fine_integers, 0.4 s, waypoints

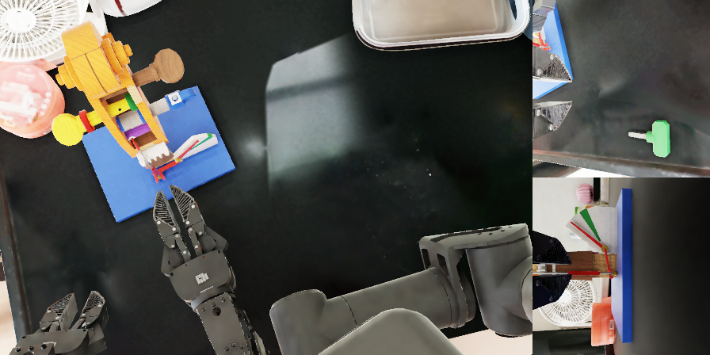R 362 71 91, 96 -3 -26, 3 100 0, 13. L 280 226 125, 43 -16 -89, 36 93 1, 25. Camera 190 1 928, 16 -8 -98, -46 -89 0
36212,7107,9058,271,18356,-249,1263,27957,22631,12472,4867,26287,-1064,2461

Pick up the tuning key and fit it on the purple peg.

36209,7113,9060,271,18356,-253,1329,24088,31436,6633,4806,27437,-786,2532
